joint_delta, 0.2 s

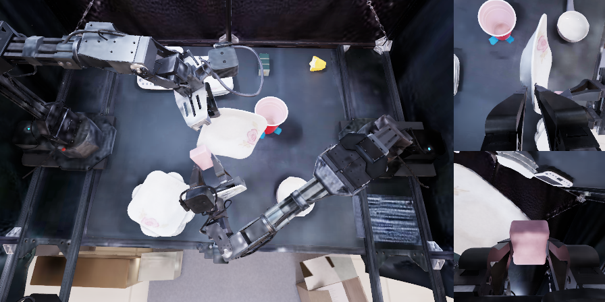R joints 35 48 -31 -80 105 89, -115 45 198, 95 31 -7, -32 88 -35, 35. L joints -6 0 -6 8 68 -26, -30 17 292, 7 -47 -88, -95 -29 8, 7. Camera -314 -22 805, 35 2 -94, 3 -100 -1

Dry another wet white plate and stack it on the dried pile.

R481499505499480506465 L500500500500500500493
